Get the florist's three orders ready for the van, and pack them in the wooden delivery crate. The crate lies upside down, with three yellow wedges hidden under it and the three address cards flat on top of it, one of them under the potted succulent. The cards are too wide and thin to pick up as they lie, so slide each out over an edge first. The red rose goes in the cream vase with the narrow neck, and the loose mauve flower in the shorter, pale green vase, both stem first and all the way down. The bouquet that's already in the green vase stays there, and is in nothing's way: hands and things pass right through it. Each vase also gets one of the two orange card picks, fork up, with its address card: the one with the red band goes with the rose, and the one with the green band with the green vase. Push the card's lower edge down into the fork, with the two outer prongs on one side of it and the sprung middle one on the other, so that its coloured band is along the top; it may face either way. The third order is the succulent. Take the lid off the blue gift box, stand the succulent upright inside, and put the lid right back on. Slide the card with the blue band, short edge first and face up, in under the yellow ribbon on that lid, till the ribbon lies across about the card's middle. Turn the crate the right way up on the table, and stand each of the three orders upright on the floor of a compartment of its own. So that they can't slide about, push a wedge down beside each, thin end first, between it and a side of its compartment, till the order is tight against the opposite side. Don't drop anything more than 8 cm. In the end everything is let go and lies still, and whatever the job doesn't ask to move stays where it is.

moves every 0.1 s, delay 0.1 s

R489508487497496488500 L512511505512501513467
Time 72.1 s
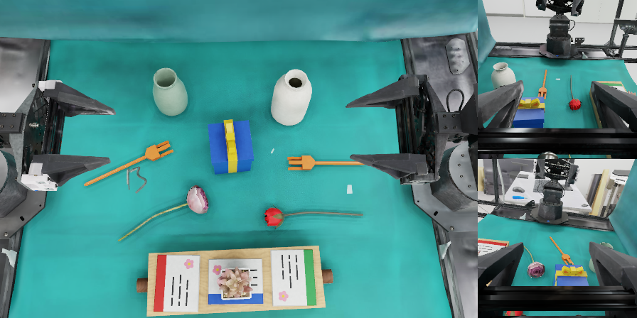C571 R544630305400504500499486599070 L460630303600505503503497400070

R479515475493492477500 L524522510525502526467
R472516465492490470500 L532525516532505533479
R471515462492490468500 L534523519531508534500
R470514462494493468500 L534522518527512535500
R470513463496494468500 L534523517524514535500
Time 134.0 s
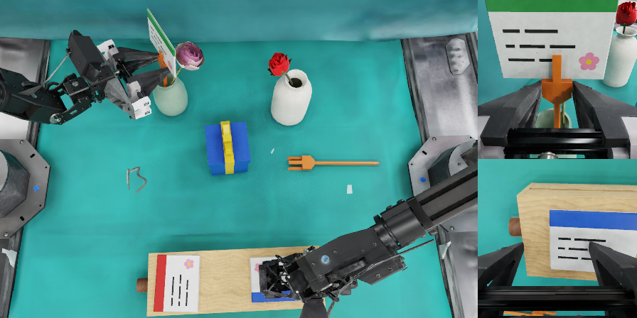C571 R534687257508600499400508495070 L471664355583514553554500416029

R509507502
R504506501
R501504501501500497500
R499499501
R498493501
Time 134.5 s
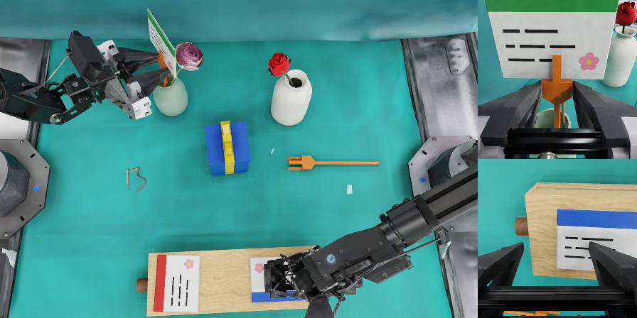C571 R535687257508600499400508495070 L471664355584514553554500416029

R499493502
R500494502
R500497502
hold
R500503503
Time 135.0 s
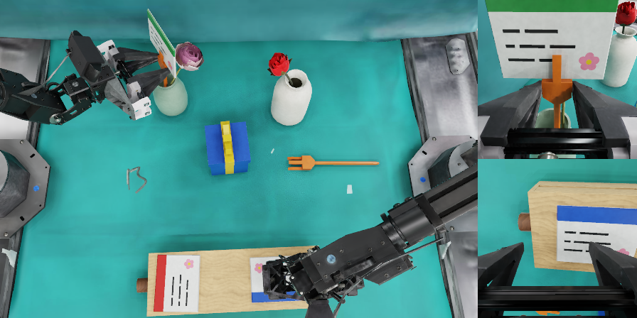C571 R535683257510600500401510495070 L471664355584514553554500416029

R500503502
R501503502
R501503502
R500503502
R500503502
R501502501
R501502500
R501502500
R501503501
R500502500
R501502500
R501503500
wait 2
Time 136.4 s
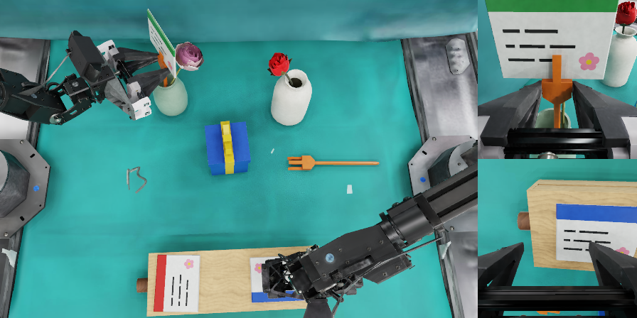C571 R535683257510599500401510496070 L471664355584514553554500416029

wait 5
L500499500500500500522
L500500500500500500522
L500499500500500500515
hold
hold
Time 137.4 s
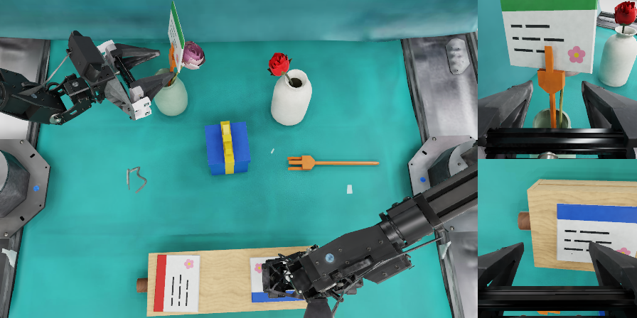C571 R535683257510599500401510496070 L471664355584515553553500416050

hold
hold
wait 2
L485498491497500504500
L471495483495500509500
L467497474494502513500
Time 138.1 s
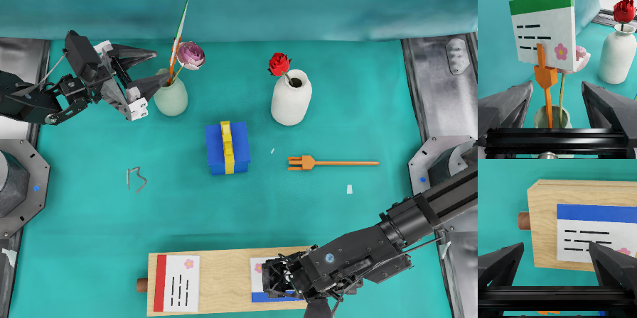C571 R535683257510599500401510496070 L468663353583518552553500415050

L470500469495504515500
L486507457499513520500
L499512448502521523500
L509515441505528526500
L515513439508531526500
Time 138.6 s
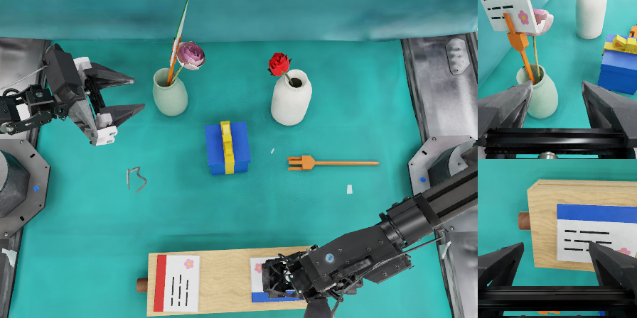C571 R535683257510599500401510496070 L460665335583542538537510408050

L518511439510534527500
L519509439510535527500
L519510439510536528500
L520510439509535528500
L519511437510536529500
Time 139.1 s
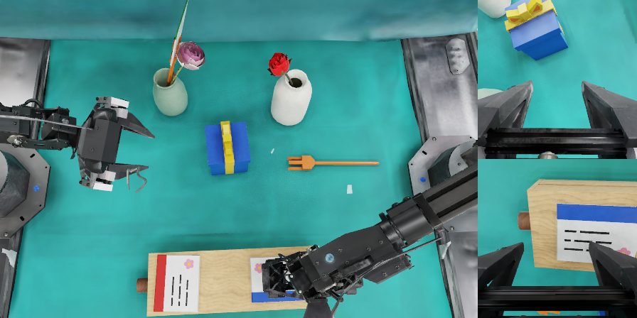C571 R535683257510599500401510496070 L467670308569572505476529407050

L518510438511537529500
L519509438511538528500
L519508439511537526500
L518509438510537525500
L517509438510537525500
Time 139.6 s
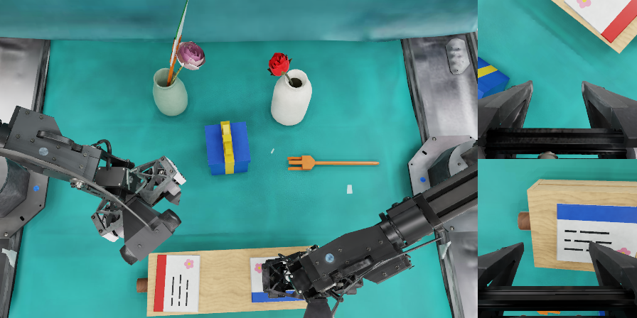C571 R535683257510599500401510496070 L474676281528595490420518443050

L517508439510536523500
L516508439509534522500
L514508454506525515500
L509509467503517510500
L506508484501509505500
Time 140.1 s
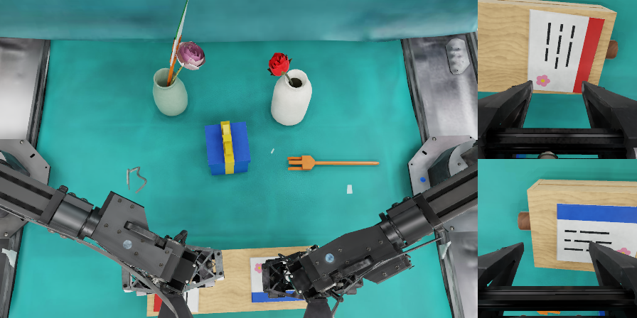C571 R535683257510599500401510496070 L480682257493600499401492490050

L506505494500503501500
L504501497
L504497498
L503496498
L503496498
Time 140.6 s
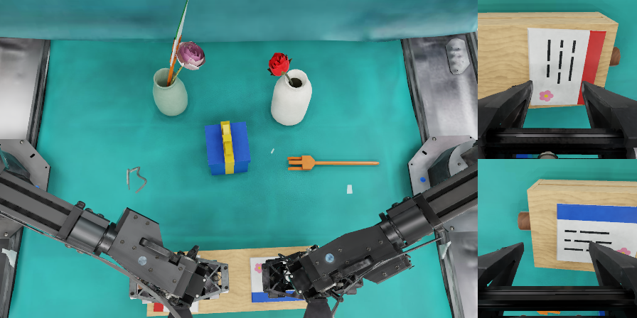C571 R535683257510599500401510496070 L481685255489599500401489494050

L503497499
L501497499
L501498499
hold
hold
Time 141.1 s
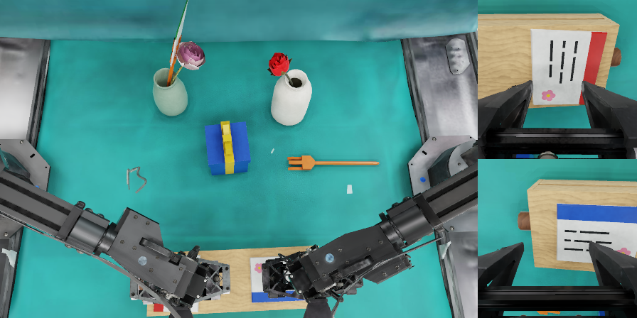C571 R535683257510599500401510496070 L481685255490599500401490494050

hold
L500505500500501500521
L500511500500501500521
L500515500500501500511
L498518501
L497517502
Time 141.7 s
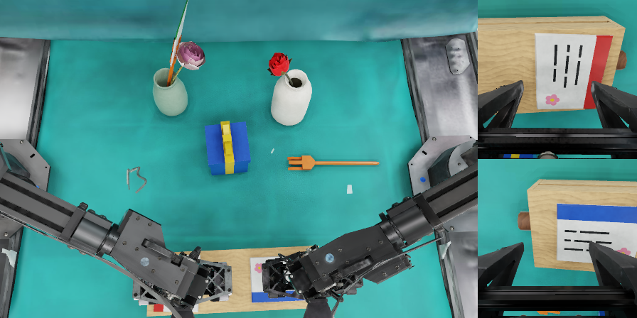C571 R535683257510599500401510496070 L482687254491600499400491495070

L496516503
L496512502
L495509502
L490506502
L485505502
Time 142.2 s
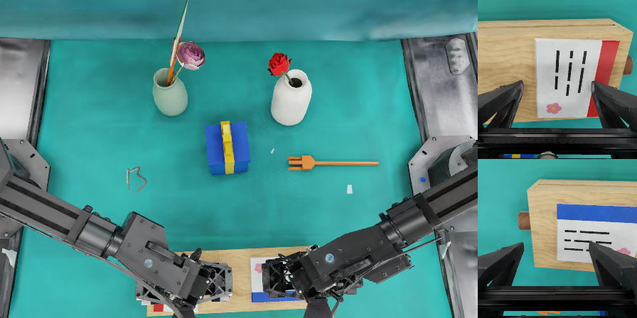C571 R535683257510599500401510496070 L482690254492600499400492495070

R475494499 L477504501
R451488498 L469503500
R447490499 L466503499
R456495500 L466503499
R475500499 L472503500
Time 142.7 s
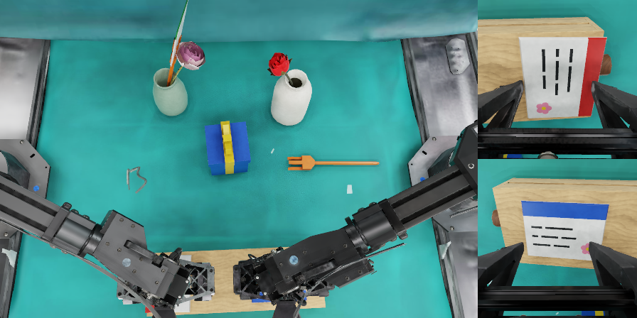C571 R522682257512599501401512497070 L474690254492600499400492496070

R487503498 L478502500
R493500497 L486502501
R494498498 L491502501
R494495498 L496501501
R494495498 L500500501
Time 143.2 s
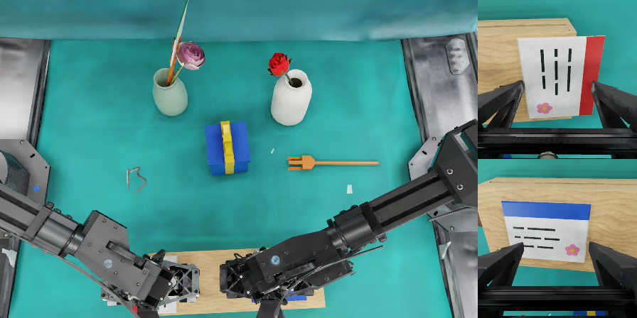C571 R519684257512599501401512497070 L469690254491600499400491496070

R495495498 L501494501
R495495498 L503488501
R496495499 L505485500
R497497499 L504484500
R498498499 L504487500
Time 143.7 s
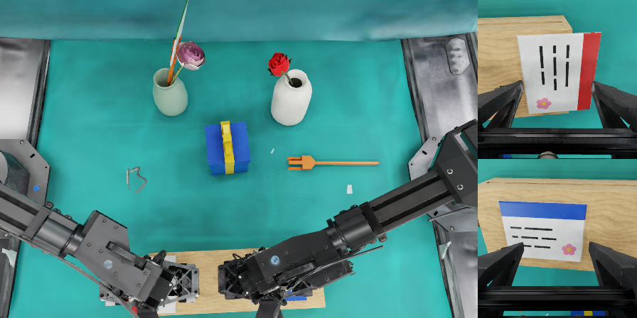C571 R518683257511599500401511496070 L469688254489599500401489496070

R499498500 L503491500
L503494500
L503495500
L503495500
L503495500
L503496500
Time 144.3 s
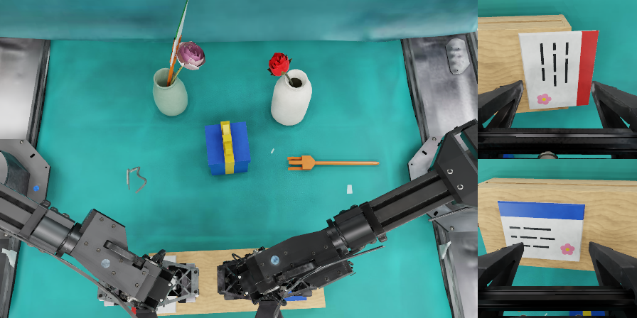C571 R518683257511599500401511496070 L469686254489599500401489496070

L503498501
hold
hold
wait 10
R500506500 L494493501511495492460
R500511499 L488486502521489484460
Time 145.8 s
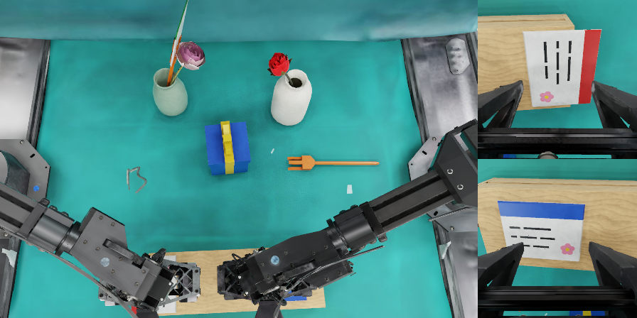C571 R517683257510599500401510496070 L470685255491600501401492493064

R500515499 L482485499525490477462
R502518500 L478488497526492475481
R503519500 L482491501523493471493
R504521501502501497500 L484493503521495468500
R504517501501501497500 L485498504518499467500
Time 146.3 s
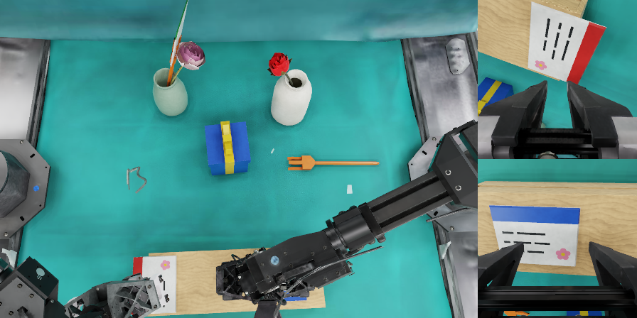C571 R516686256508600499400508496070 L464678254524590536409534476019

R504514500 L485501503516502466500
R509511501 L485504502513507465500
R514510501 L485506502511511465500
R519508501 L485511501508516467500
R522504500 L486515501507519469500
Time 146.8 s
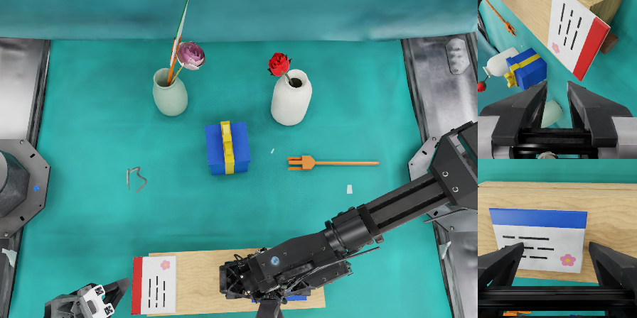C571 R519689257509600500401509496070 L457677254566559546440579486019

R527504498 L486521502505523473500
R528503497 L486524501502526476500
R528503497 L487525501500527483500
R528504498 L489525500499527488500
R526504499 L495521501500521494500
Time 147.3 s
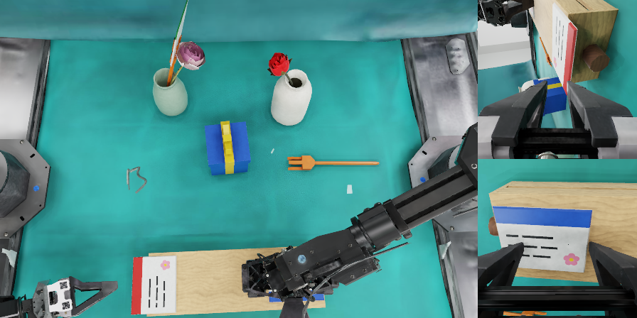C571 R528689257510600500401510496070 L452685253594529519472596495019

R525503499 L500517502502514497500
R521503499 L504511504503508499500
R517503499 L506508508504503500500
R512504499 L504506509504501500500
R508505499 L500507508504501500500
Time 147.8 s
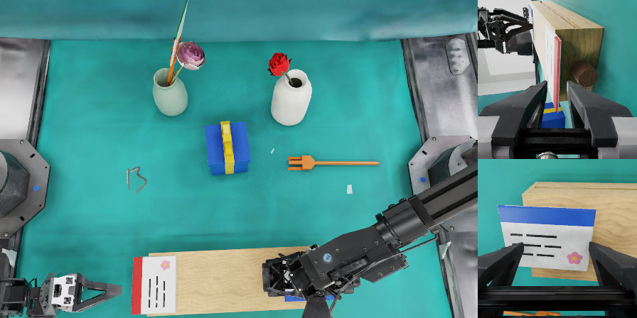C571 R535688258509600499400509496070 L454689251597525503475597496019

R503503499 L498507508504501500500
R499501498 L497506508504500500500
R497495498 L497506508504500500500
R496491499 L497506508504500500500
R497490499 L498505506503500501500
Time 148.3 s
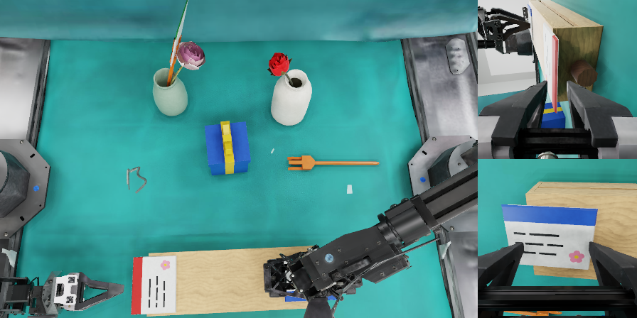C571 R535687257510599500401510496070 L454690252597525503475597497019

R498490499 L498502503
R498493499
R498496500
hold
hold
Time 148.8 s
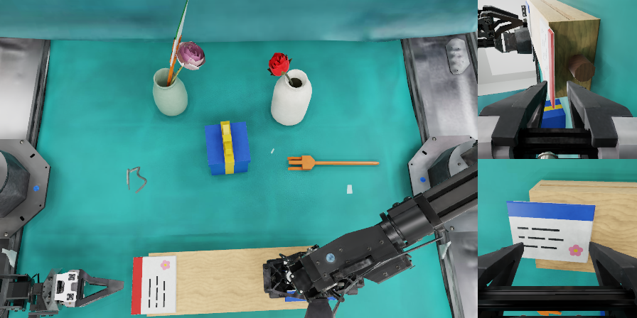C571 R535683257511599500401511496070 L453690253597525504475597499019

R499501499
hold
R498500500
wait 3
R501502499
R501502500
hold
R504497499491504507460 L511499500
R509492498482508515460 L521499502500501499500
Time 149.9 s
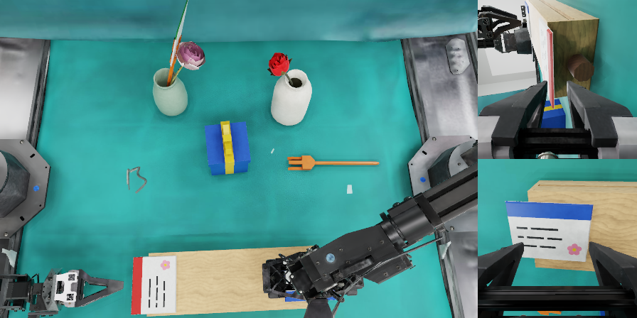C571 R535683257509600498400509497063 L453690253597525503475597500019

R512486499476512521461 L525499503
R513486500475514523480 L524500503
R514489501477515524492 L518500499
R516493501478516524500 L514500498
R518496502481516525500 L509500498
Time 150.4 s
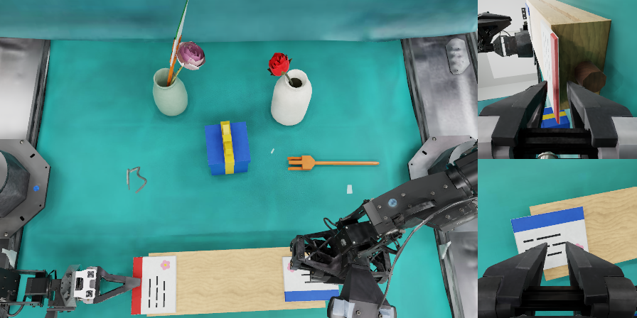C571 R539677256475591466404479517019 L461691255597525503475597501019

R519499502484517526500 L506499498
R522503501489515525500 L504498498
R523508504494515523500 L504498499
R522513505500512522500 L504498499
R521516507505512520500 L504498499
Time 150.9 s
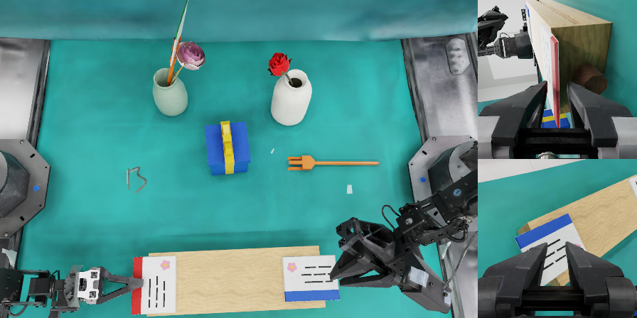C571 R547674256434563459425451544019 L462691254597525502475597501019

R521521508514509519500 L503499499
R522524509521507519500 L502499499
R520529509529506520500
R516531510535506521500
R513526510537504522500
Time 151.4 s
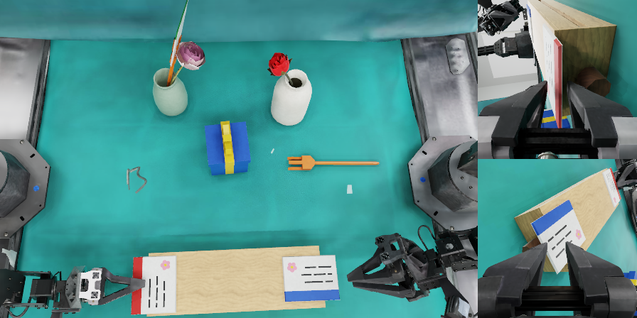C571 R555682256413546480450421536019 L463691254597525503475597500019

R510518507535501523500
R503510505526500518500
R497505504517499513500
R493502505509500507500
R492501505506500503500
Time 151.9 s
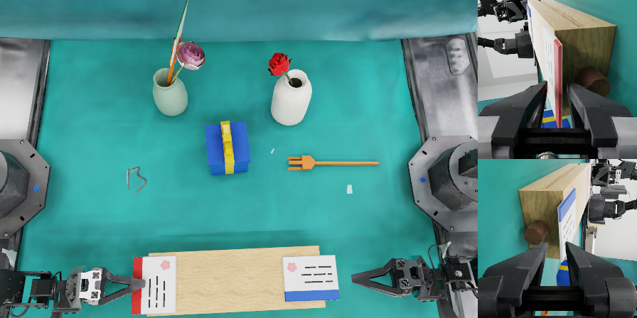C571 R557689257404526496474404504019 L463691254597525503475597500019

R494501505504500501500
R498501504
R500502505503499501500
R501502504
R501501504
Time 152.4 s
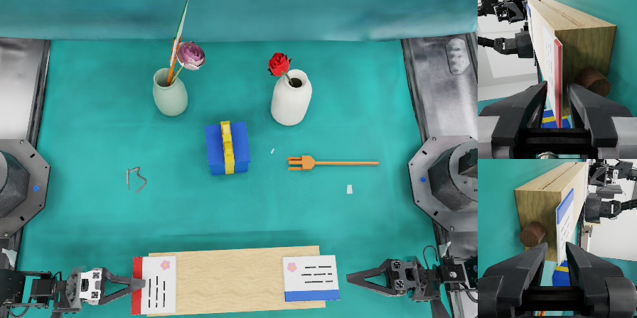C571 R555689257403525496475403503019 L463691254597525503475597500019

R501501505
R501501505
R501501504
R501501504
R501500503
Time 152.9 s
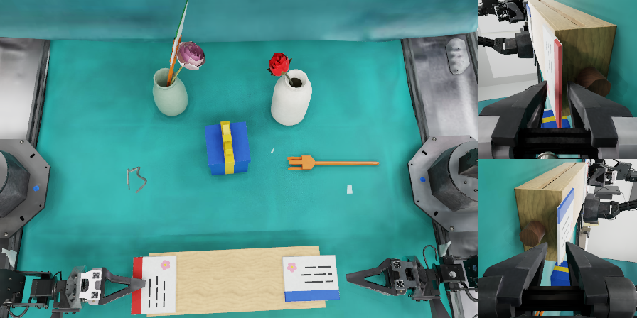C571 R555689257403524496476403501019 L463691254597525503475597500019

hold
hold
hold
hold
R493501500 L500500500500500500482
R486501499 L499500501500500500482
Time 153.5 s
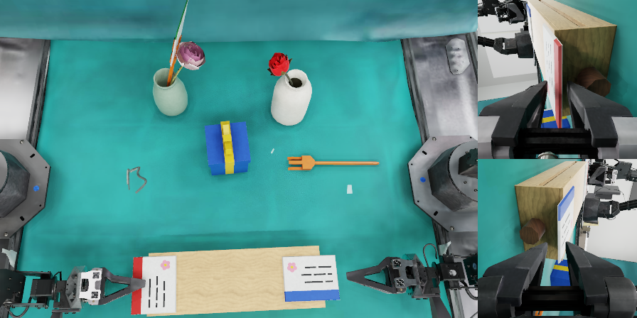C571 R555689258403524496476403500019 L463691254597525503475597500013

R482500500 L500500500500500500494
R482501500 L499502500
R486500496
R489500496 L499502500
R493499496 L500492500
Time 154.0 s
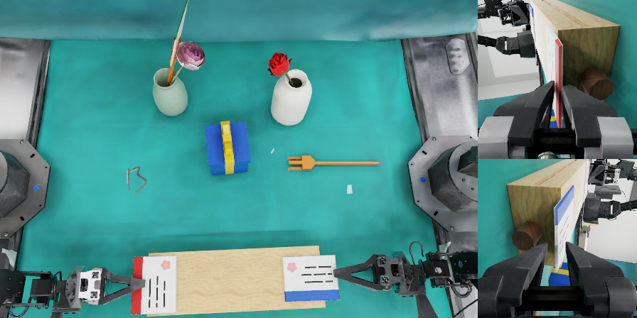C571 R549690259403524497476403500019 L463690254597523503477597500004

R496499496 L500482499
R497499496 L502473502499500500498
R497498496 L505469505498499498500
R497499496 L519460517494494494500
R497499497 L530456526492491492500
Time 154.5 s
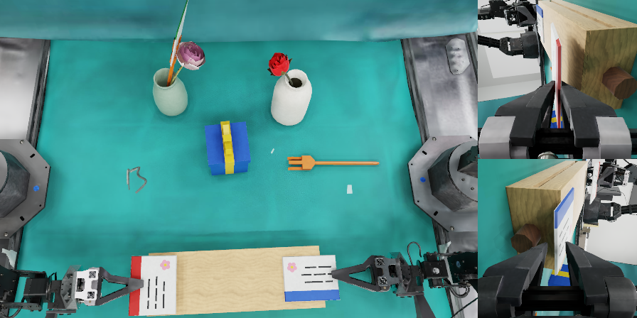C571 R548690258403524496476403500019 L465682254597525503475597498002

R498499497 L541457533494489490499
L547461534496489490499
L551473535500489492499
L553482537503489493499
L547496532505491496499
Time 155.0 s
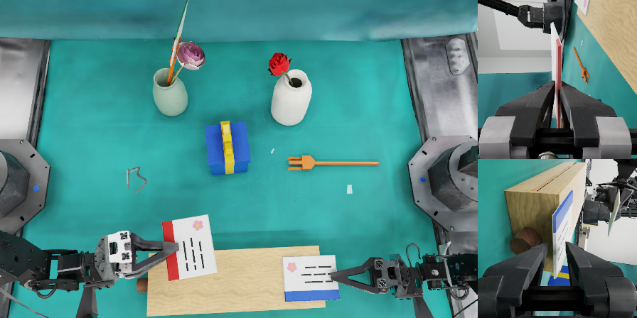C571 R548689258403524496476403500019 L483669270597515518486599490002

L541505527506493498499
L531508518505495500499
L524507513504497500499
L514502506503499499499
L507498501
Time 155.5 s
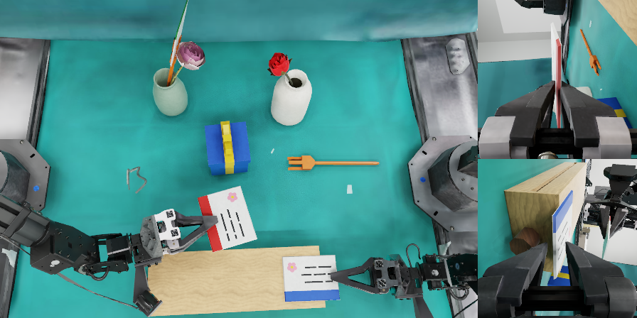C571 R548689258403524496476403500019 L497673281595515528486599496002

L504495499
L504494499
L504493499
L503494499
L502495499
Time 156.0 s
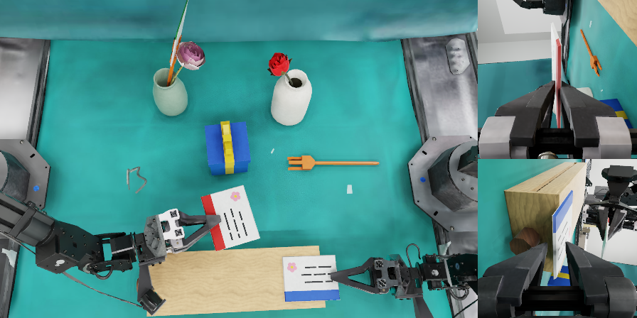C571 R548689258403524496476403500019 L498673281595514528486599497002

L501496500
L501498501
hold
hold
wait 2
R500500500500500500482
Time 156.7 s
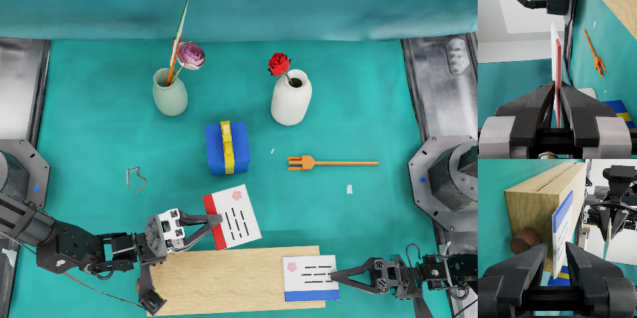C571 R548689258403524496476403500019 L498672281595513528487599497002

R500499500500501500482
R500500500500501500493
hold
hold
hold
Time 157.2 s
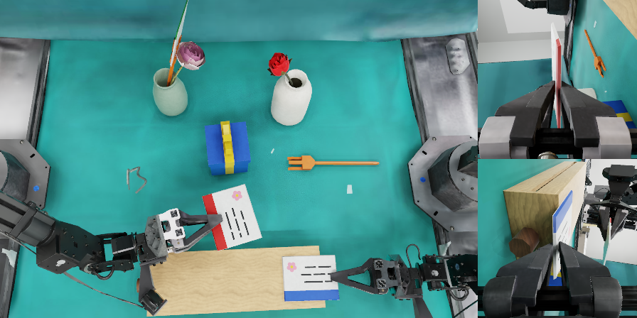C571 R548689258403524497476403500004 L498672281595513528488599497002

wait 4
R500491500
R500481500
R502476505501497500497
R504477512503495500498
R509486534508491499498
R512492553512487499498
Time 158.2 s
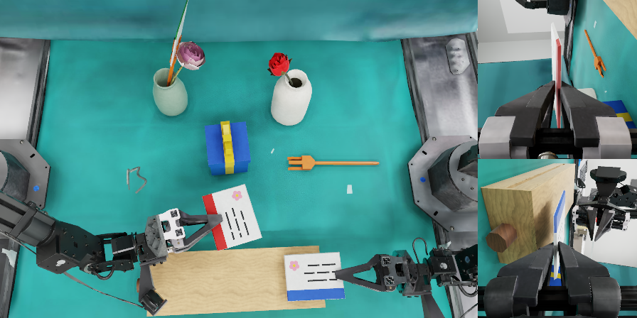C571 R548681260403523493477403498003 L498672281595513528488599497002

R511498565510490498498
R510499567506495498498
R505499565502503499498
R501500563499508499498
R494500558497511500498
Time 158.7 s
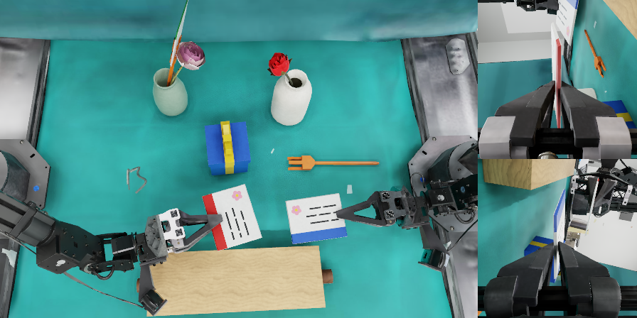C571 R550678287404524490477403489003 L498672281595513528488599497002

R490500557496513501498
R483501555495511502498
R477501554495509503498
R470501550496505504498
R467501543497501505498
